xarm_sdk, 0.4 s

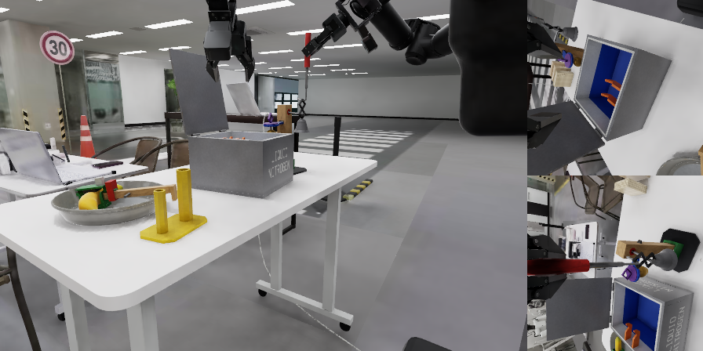R 467 -87 395, 72 28 -64, -36 93 0, 18. L 479 251 300, 38 -55 -74, 82 57 -1, 65. Camera -48 826 240, 59 -78 -23, -80 -60 0
right.set_servo_cartesian([467.3, -86.9, 395.3, 179.8, 50.5, -159.0])
right.set_gripper_position(146)
left.set_servo_cartesian([479.5, 251.3, 299.9, -179.5, 42.2, 125.3])
left.set_gripper_position(521)

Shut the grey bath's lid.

right.set_servo_cartesian([476.5, -87.8, 384.3, 179.7, 50.5, -159.3])
right.set_gripper_position(33)
left.set_servo_cartesian([479.3, 251.5, 299.9, -179.5, 42.1, 125.3])
left.set_gripper_position(528)
